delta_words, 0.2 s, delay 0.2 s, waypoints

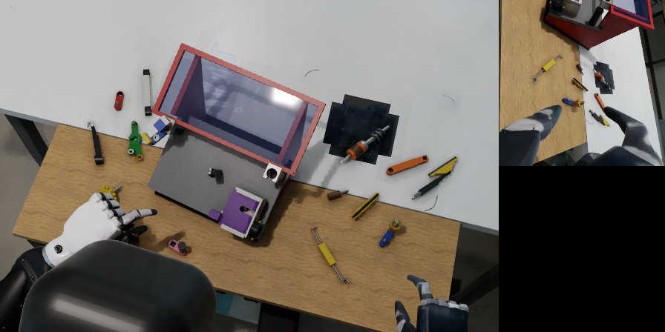R 247 1093 276, -27 59 76, 27 -71 65, 43, tips 3 84 170, 1 145 182, -12 97 120, -32 101 120, -51 103 119. L -181 1162 422, 79 47 40, 41 -88 24, 47, tips -14 102 158, -14 168 162, 5 116 106, 20 117 104, 41 119 105. Camera 1315, 0 91 41, 100 0 0

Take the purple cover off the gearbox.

R right 1 down 3 near 1 tipnear 1 close 2t500499500 L right 23 down 3 near 4 tipaway 14 cw 3 tipleft 12 close 3t500499500
